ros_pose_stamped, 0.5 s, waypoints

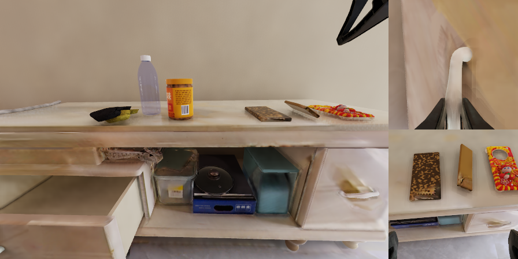R 297 -269 168, 81 -6 -59, -7 -100 0, 97. L 226 484 -230, 72 30 -63, 66 0 75, 15. Camera 54 -6 105, 95 3 -32, 3 -100 -2
right_pose: {position: {x: 0.2967, y: -0.2693, z: 0.1679}, orientation: {x: 0.890, y: -0.032, z: 0.455, w: 0.018}}
right_gripper: {position: 0.0966}
left_pose: {position: {x: 0.2256, y: 0.4841, z: -0.2303}, orientation: {x: 0.592, y: 0.682, z: 0.386, w: 0.189}}
left_gripper: {position: 0.0147}

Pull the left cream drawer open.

right_pose: {position: {x: 0.2968, y: -0.2694, z: 0.1678}, orientation: {x: 0.890, y: -0.032, z: 0.455, w: 0.018}}
right_gripper: {position: 0.0975}
left_pose: {position: {x: 0.1593, y: 0.4811, z: -0.2320}, orientation: {x: 0.594, y: 0.687, z: 0.380, w: 0.176}}
left_gripper: {position: 0.0000}
